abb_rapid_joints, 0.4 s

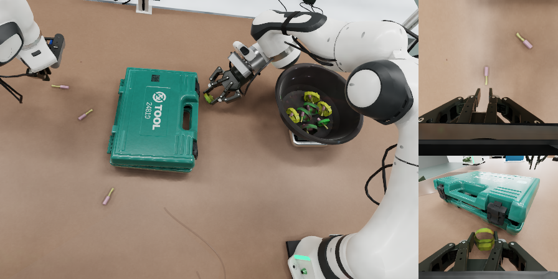R joints 4 50 8 -89 46 106 -134, 543 -198 41, -41 74 -53, 87 49 -1, 45. L joints -14 26 -6 -123 7 152 69, 574 329 65, 1 0 -100, -100 4 -1, 23. Camera -1 -2 851, 42 -20 -89, -6 -98 20
T_ROB_R: MoveAbsJ [3.6,50.2,8.2,-89.0,45.9,106.2,-134.1], vmax, fine, tool0;
T_ROB_R: g_MoveTo 45.1;
T_ROB_L: MoveAbsJ [-14.4,25.8,-5.9,-123.2,6.8,152.3,68.8], vmax, fine, tool0;
T_ROB_L: g_MoveTo 22.9;

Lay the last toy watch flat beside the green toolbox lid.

T_ROB_R: MoveAbsJ [2.5,52.1,9.6,-87.7,44.9,106.4,-134.4], vmax, fine, tool0;
T_ROB_R: g_MoveTo 11.0;
T_ROB_L: g_MoveTo 23.0;
